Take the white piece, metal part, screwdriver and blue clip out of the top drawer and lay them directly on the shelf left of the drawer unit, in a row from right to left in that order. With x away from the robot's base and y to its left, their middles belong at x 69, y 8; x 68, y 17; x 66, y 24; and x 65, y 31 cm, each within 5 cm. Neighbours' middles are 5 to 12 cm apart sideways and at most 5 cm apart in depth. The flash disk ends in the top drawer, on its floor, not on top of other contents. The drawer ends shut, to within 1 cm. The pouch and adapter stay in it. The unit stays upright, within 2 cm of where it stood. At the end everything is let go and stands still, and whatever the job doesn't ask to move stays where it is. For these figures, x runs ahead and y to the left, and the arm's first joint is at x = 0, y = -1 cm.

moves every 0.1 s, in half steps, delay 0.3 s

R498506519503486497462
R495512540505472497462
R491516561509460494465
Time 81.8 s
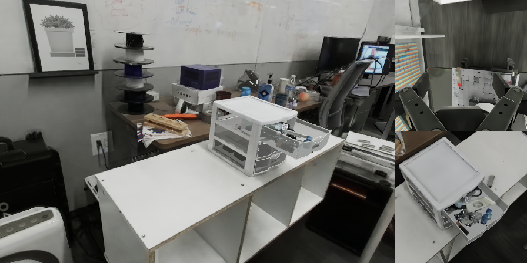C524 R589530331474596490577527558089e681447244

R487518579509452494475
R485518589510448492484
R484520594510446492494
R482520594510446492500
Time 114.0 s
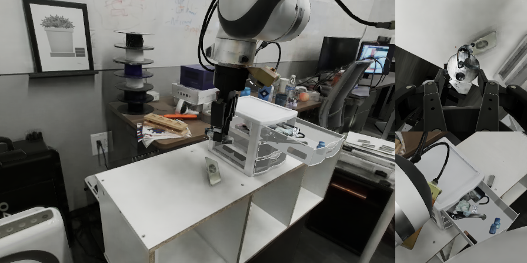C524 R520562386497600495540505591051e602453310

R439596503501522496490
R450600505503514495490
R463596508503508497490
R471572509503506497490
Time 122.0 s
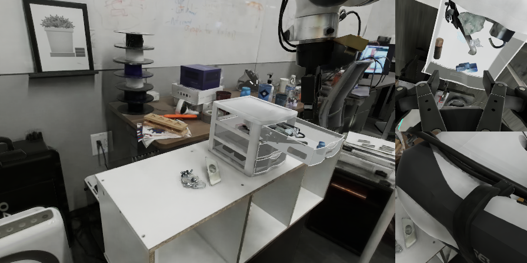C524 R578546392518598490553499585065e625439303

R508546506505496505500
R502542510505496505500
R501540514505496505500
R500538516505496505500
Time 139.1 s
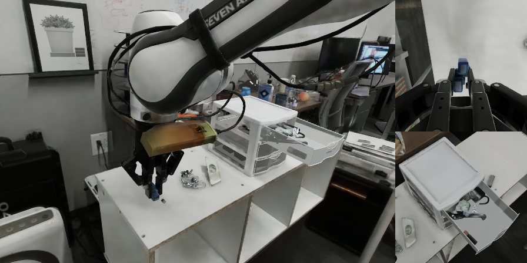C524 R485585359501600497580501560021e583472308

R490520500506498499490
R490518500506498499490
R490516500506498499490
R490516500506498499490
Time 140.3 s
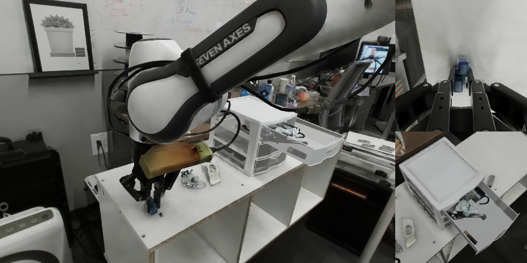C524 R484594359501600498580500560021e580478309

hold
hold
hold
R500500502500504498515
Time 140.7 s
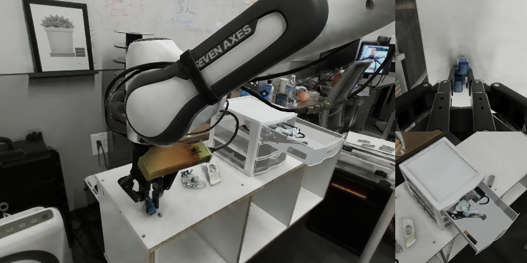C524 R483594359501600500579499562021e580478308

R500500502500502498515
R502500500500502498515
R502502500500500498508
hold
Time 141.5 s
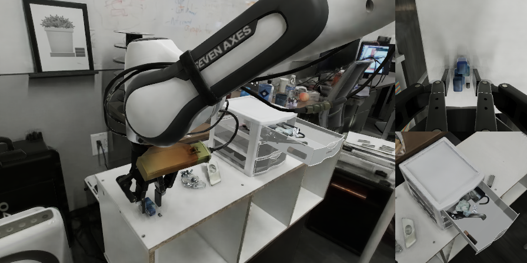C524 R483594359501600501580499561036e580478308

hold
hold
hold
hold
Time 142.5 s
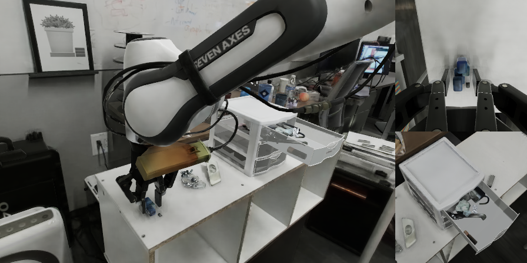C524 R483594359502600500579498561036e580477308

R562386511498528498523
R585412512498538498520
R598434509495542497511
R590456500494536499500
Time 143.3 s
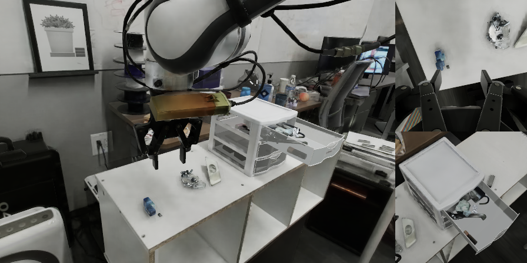C524 R494570367504600502591495542059e589463306

R589452496492540502500
R580458492493536504500
R585456493493538504500
R588454492493540504500
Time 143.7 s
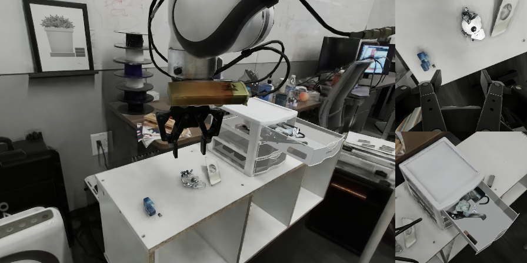C524 R505565370506600501597494525059e595457305

R580458490493536504500
R582456492491538504500
R585454493491540504500
R576460493493536504500
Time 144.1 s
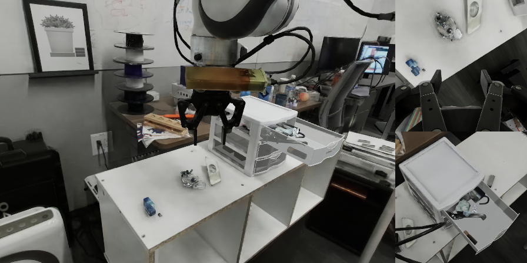C524 R515559374507600499600493507059e601451303

R579460495493538506500
R581458496493540506500
R574464492493536504500
R579464495493538504500
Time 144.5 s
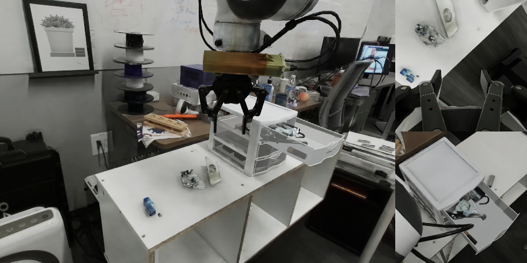C524 R526552377507600497599493489059e607446302

R583466496493540504500
R572474492495534505500
R579480496495536505500
R585484497495538505500
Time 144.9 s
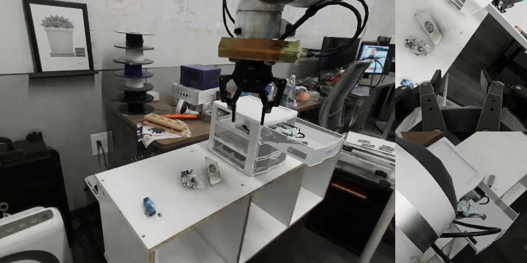C524 R537547380507600495595492470059e613443301

R575488495495534503500
R582494498495534503500
R586498499495538503500
R577502497495534505500
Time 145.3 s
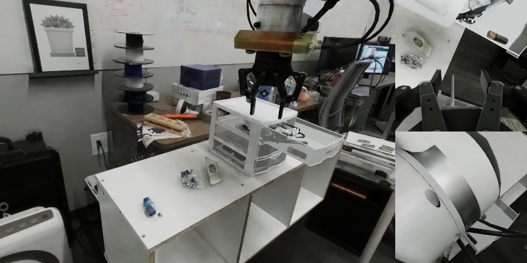C524 R548544383506600493588492453059e619440300

R582508500495536505500
R584514499497540505500
R567514495497534507500
R549534491499524506500
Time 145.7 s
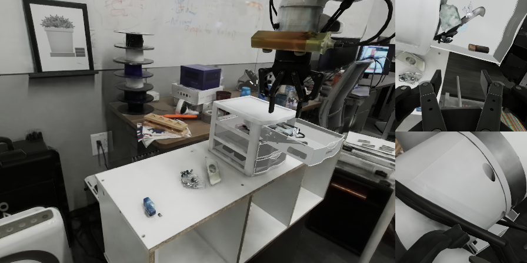C524 R559544386505599490578490439059e624438300

R532550489500516508500
R515548486502510508500
R505552485502508508500
R497550486502506510500
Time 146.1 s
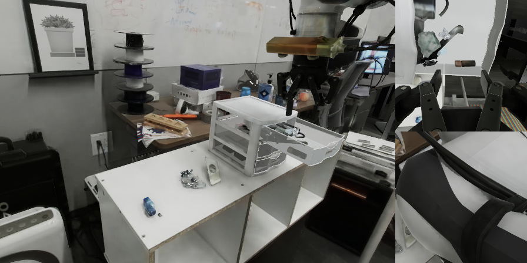C524 R570547388505599488568488428059e627438300

R493550487502504510500
R492546490502504510500
R492536490500502508500
R487530489500502508500
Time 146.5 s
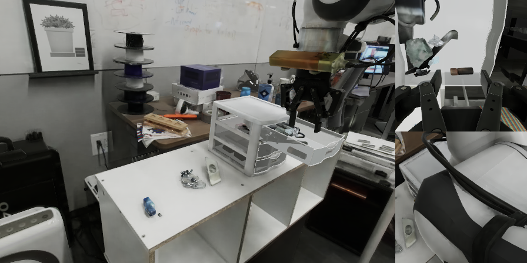C524 R572553387505599488566488426059e627438300

R485526489502502510500
R483526489502502510500
R484526485502502510500
R484526485500502508500
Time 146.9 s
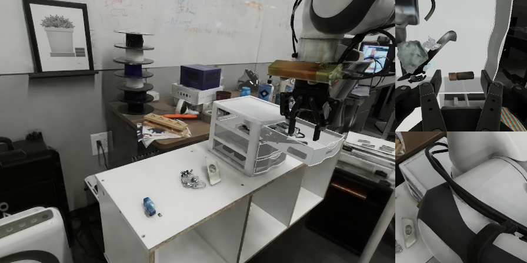C524 R573558386505599488566488425059e625438301

R484524485500502508500
R485518489502502510500
R486514491502502510500
R488510490502502510500
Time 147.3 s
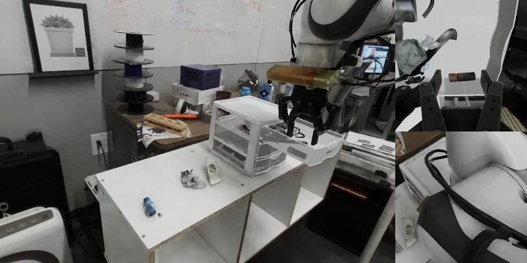C524 R572560386505599488566488425059e625439301

R488508490502502508500
R488508490502502508500
R490508490502502508500
R492506492500500508500
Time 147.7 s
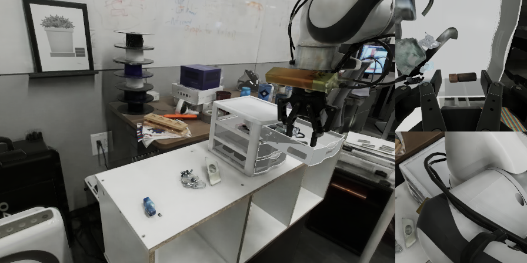C524 R572561385505599488566488425059e624439302

R496504493
R501498496
R503496497
R504494499
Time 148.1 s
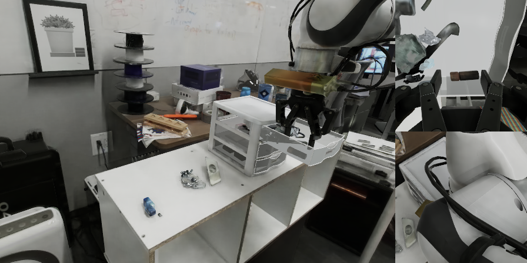C524 R570563385502599488565490425059e624439302

R502494500
R502496500
hold
hold
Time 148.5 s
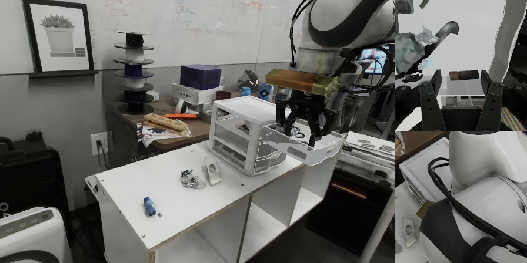C524 R570563384501599488565491425059e625439301

hold
hold
hold
hold
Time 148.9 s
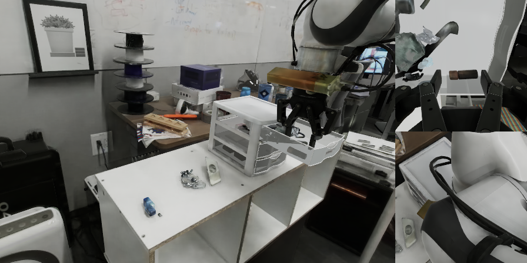C524 R570562384500599488566491425059e625438301

R498506500
R498512502
R498516502
R500522500
R500524500
R500524502
R499520504
R499514506
R498510509
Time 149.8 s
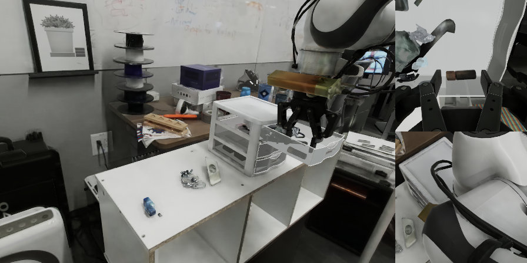C524 R571564383500599488566491425059e625439301

R498508509
R498508509
R497508507
R497508507
R497506507
R499504504
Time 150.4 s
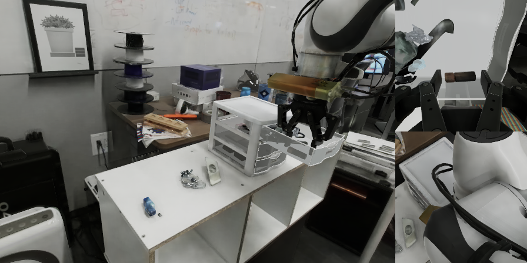C524 R571565383500599488566491425059e625439301

R499500504
R498498502
R497496503
R498498502
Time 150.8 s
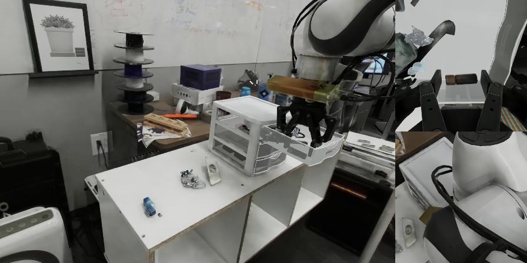C524 R571566383500599488566491425059e624439302

hold
hold
R500500500500500498460
R500500500500500498460
R500500500500500498460
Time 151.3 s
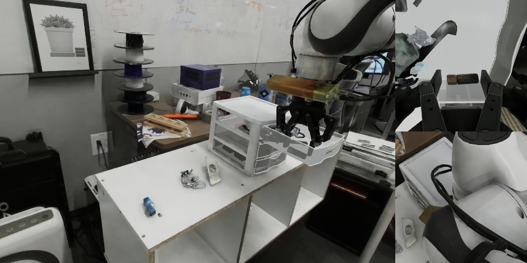C524 R570566384500599488566491425059e624439302

R502500498500500498460
R502500498500502498460
R502500498500502498460
hold
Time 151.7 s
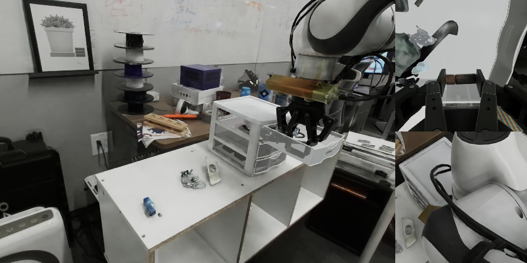C524 R570566384500599489566491425046e624439302

hold
hold
hold
hold
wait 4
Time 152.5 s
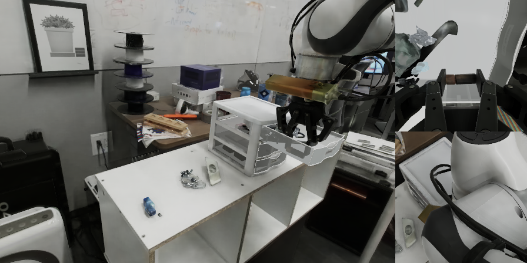C524 R570566384500599489565491425046e624439302

R509486502
R514470507
R515442511
R518416514
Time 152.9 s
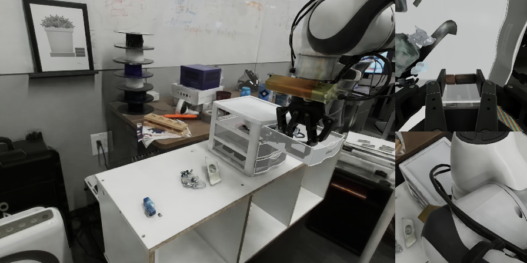C524 R570566384501599488565491425046e624439302

R518394516
R518380514
R489392515501490506490
R460408515501480506490
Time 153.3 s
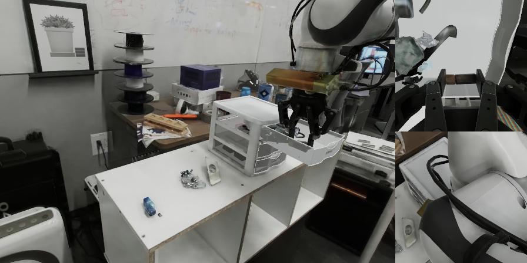C524 R572560385503599488565489425046e625439301

R434442515501470504490
R413470515500462502490
R405490517500460502490
R400504521498460500490
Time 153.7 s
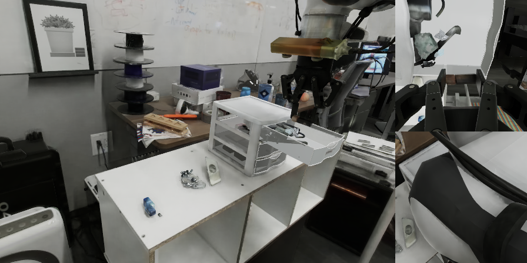C524 R569545388502599488568490427046e629437299

R398508521498458502490
R402508520497460503490
R400514512497460505490
R399518506497458505490
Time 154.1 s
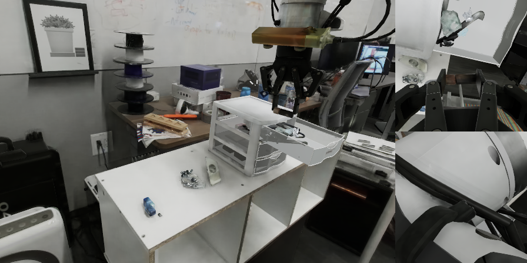C524 R557542388505599490580490440046e622440301

R406520503497462505490
R408528494495460505490
R411534489495460505490
R415538486495462505490
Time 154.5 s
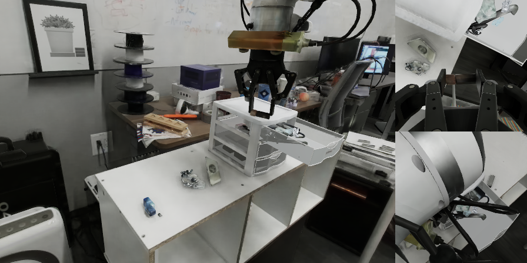C524 R543545389508599491589489456046e613445305

R416542482497462505490
R416546480497460507490
R416546480497460507490
R414548481497460507490
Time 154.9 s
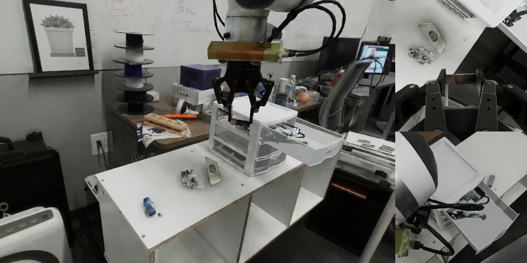C524 R532551386510599491595488472046e606450308

R412550483500460508490
R413550485500460508490
R411552487502460508490
R410552490502458508490
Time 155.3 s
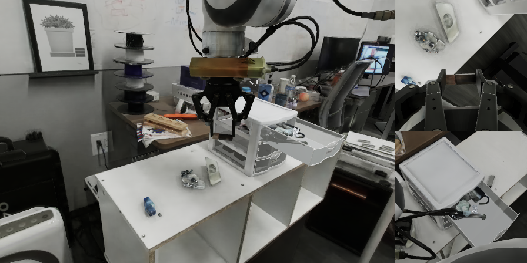C524 R521558381512599491599487489046e599455309

R412550491504458507490
R414556493504456507490
R417562494504456507490
R428554500504462507490
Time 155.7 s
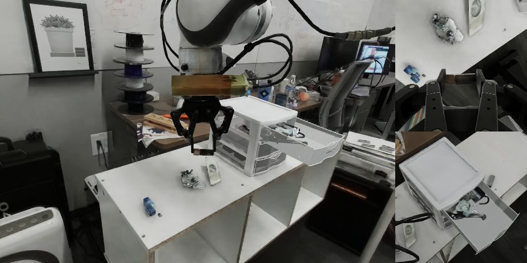C524 R510566376513599491599488507046e593462310

R442564507504472507490
R454566513504482507490
R462566515504488507490
R471548515504490507490
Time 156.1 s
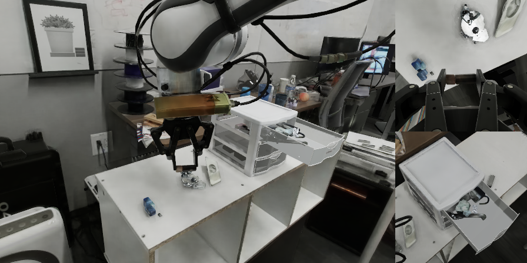C524 R501575371514599493596488524046e587469311

R474540514504490507490
R478532513504492507490
R480528513504492507490
R480526513504492507490
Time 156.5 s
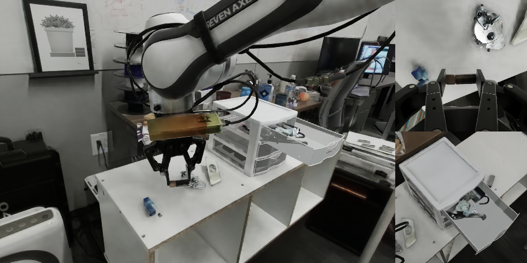C524 R498585371514599494596488527046e583476313

R482522512504492507490
R482518512504492507490
R482516512504492507490
R482516512504492507490
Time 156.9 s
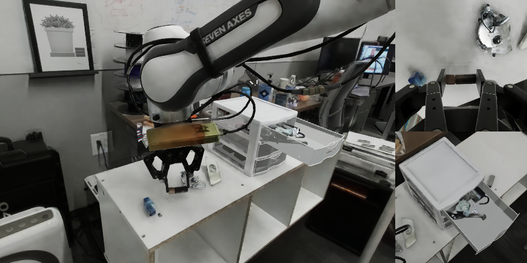C524 R498590371514599494595488527046e582478313

R482518512504492507490
R482514512504492507490
R482508512504492507490
R482504512504492507490
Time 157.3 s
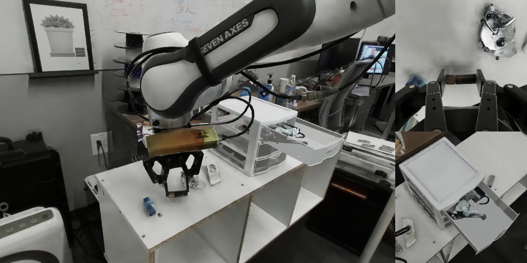C524 R497593371514599494595488527046e581480313

R482500512502494508490
R488498509501494506490
R493500506
R497500503
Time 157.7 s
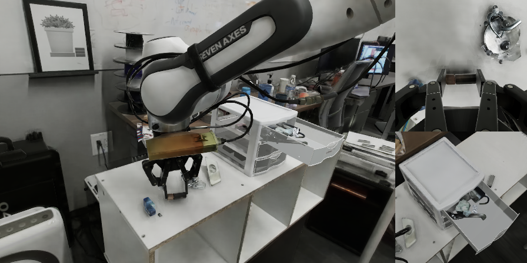C524 R497594372513599495595489528046e581481314

hold
hold
hold
R500500500498502500515
